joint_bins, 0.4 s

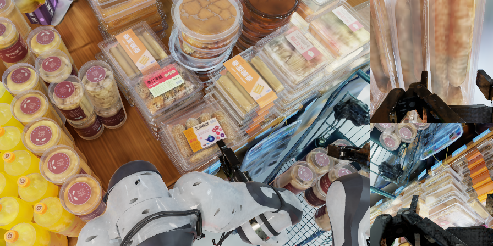R joints -5 -50 -10 -146 -2 124 -15, 389 -332 455, 47 1 -88, -1 100 0, 87. L joints -13 21 -49 -138 93 77 -65, 442 -14 240, 84 55 -5, 3 3 100, 67. Camera 62 53 1238, 41 5 -91, 12 -99 0

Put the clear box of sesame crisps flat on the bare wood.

128 128 128 128 128 128 128 254 128 128 128 129 126 129 128 37
